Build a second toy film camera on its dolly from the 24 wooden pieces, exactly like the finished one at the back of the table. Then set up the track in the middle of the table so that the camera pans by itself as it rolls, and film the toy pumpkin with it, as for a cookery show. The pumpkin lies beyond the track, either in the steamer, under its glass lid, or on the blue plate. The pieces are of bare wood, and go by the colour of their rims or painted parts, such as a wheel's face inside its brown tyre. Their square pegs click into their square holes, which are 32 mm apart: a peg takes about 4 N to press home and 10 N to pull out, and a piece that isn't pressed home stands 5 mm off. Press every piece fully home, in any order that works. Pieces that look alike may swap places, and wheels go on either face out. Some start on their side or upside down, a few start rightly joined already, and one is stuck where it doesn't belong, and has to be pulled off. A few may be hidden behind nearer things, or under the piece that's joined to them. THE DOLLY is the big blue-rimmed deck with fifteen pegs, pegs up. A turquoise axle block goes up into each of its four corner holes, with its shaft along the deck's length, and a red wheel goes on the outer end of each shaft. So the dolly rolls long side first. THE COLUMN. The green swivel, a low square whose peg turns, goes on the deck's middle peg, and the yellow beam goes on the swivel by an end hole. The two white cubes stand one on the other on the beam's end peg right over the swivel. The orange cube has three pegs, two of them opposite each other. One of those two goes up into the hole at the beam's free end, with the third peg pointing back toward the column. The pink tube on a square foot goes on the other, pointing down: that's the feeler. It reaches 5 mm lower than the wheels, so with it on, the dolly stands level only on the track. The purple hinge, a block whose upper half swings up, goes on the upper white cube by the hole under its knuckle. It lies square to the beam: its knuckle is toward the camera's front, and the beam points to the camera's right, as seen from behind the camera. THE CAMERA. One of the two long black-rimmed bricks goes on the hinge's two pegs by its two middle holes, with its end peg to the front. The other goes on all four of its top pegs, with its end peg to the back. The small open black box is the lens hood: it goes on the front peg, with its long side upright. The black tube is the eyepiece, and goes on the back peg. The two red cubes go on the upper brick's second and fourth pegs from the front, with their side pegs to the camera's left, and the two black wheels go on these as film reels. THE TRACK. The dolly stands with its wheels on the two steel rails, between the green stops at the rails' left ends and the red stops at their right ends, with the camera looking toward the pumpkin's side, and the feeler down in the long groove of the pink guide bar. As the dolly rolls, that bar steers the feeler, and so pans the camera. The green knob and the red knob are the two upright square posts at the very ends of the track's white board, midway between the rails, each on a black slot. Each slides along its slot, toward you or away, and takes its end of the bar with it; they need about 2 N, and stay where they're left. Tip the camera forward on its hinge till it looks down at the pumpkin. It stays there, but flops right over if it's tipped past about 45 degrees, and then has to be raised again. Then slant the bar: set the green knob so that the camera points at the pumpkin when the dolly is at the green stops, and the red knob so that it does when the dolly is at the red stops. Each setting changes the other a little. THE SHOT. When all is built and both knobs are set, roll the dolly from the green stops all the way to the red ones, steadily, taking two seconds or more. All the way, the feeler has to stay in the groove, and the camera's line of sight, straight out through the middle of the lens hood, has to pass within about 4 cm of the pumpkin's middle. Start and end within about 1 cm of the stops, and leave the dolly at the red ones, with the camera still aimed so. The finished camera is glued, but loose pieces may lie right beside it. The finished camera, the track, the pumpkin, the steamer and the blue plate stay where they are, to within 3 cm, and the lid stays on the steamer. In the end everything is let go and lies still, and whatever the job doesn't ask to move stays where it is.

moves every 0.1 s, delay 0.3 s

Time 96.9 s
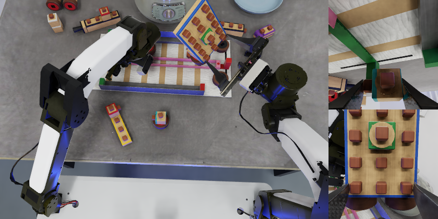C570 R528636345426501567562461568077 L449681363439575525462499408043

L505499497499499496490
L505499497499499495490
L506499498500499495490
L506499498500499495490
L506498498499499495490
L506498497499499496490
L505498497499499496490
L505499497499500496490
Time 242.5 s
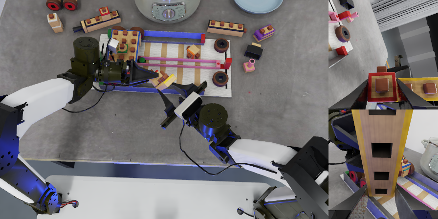C570 R494659330432513572571489570031 L492655334598517499516407468031

R511533495490503491490 L480489538511482503490
R511533495490503490490 L480489538511482503490
R512534496490502490490 L480490539511482503490
R512535496490501491490 L480490539511483503490
R511535496491501491490 L480490539510483503490
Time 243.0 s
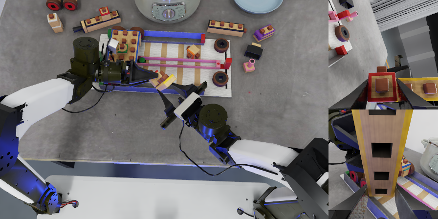C570 R493658329432514572571489569031 L492655333598517498516407468031

R511534496492502492490 L480490539510483502490
R511534496492503492490 L480490539510482501490
R512534496492503492490 L480489539510482500490
R512534496491504492490 L480490539510482501490
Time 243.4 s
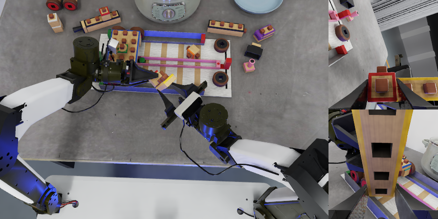C570 R493659329431514571571490570031 L492655333598518498516407468031

R511534496490505492490 L480489539511481501490
R511534496489505492490 L480490539511481502490
R511534496489504491490 L480489539511481502490
R511534496489503491490 L480489539511481503490
